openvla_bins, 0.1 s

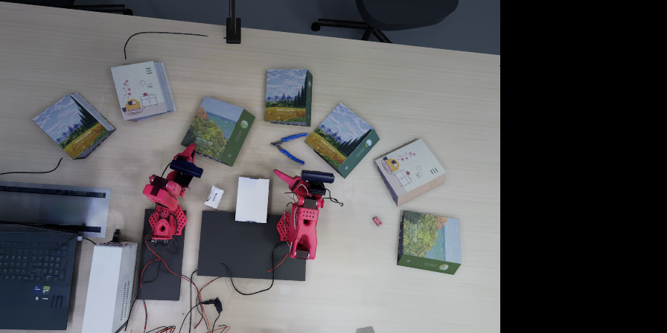R 151 39 923, 3 -32 95, 86 49 14, 115. L -170 -65 906, 28 -82 50, 8 54 84, 4. Camera 945, 5 -17 -98

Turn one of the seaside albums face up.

128 128 128 128 128 128 255 132 130 126 120 152 117 0
